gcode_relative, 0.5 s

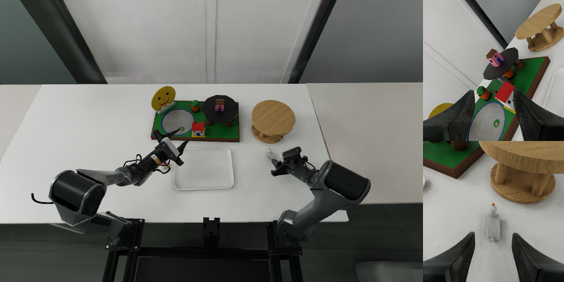R 288 -315 52, 70 32 -64, 42 -91 0, 47. L 322 95 180, 78 -60 -14, -54 -55 -63, 50. Camera -137 -21 907, 52 0 -86, 0 -100 0

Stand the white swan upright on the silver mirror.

T1 G91 G1 X19.8 Y9.7 Z-15.7 A0.2 B0.1 C0.4 S46.4
T2 G91 G1 X0.0 Y0.0 Z0.0 A0.0 B0.0 C0.0 S51.1
